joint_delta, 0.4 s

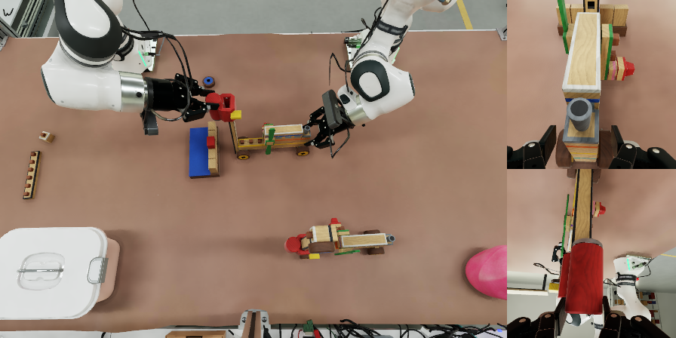R joints -26 -1 52 -125 70 114 60, 408 -94 338, -25 82 -51, -95 -30 -3, 43. L joints -32 11 1 -144 -97 145 144, 392 196 92, 7 -71 -70, -100 -8 -1, 64. Camera 830 28 933, -35 -2 -94, 0 100 -2

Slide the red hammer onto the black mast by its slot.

R506532508504484528484460 L500500500500500500500499
